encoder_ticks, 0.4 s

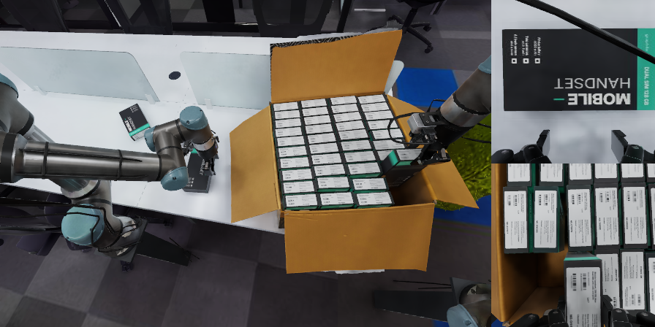R joints 112 -98 105 -97 -89 100, 348 -334 282, -1 2 -100, 98 21 0, 41. L joints 31 -83 126 -133 -90 26, 339 312 69, 0 0 -100, 100 9 0, 71. Camera -62 20 879, 46 18 -87, 19 -98 -10
3318,934,3247,942,1039,3180,41,2397,1103,3478,539,1024,2342,71

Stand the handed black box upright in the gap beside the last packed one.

3320,950,3290,883,1037,3182,1,2397,1103,3478,539,1024,2342,72
